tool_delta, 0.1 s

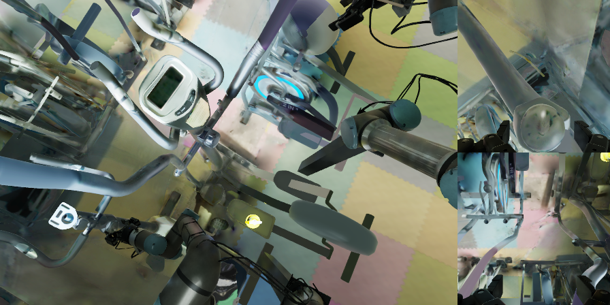R 319 629 562, -42 88 22, -45 0 -89, 88. L -518 1179 -75, -80 57 18, -55 -59 -60, 79. Camera 2052, 0 97 23, 100 0 0

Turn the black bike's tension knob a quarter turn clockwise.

L499502500500500500483
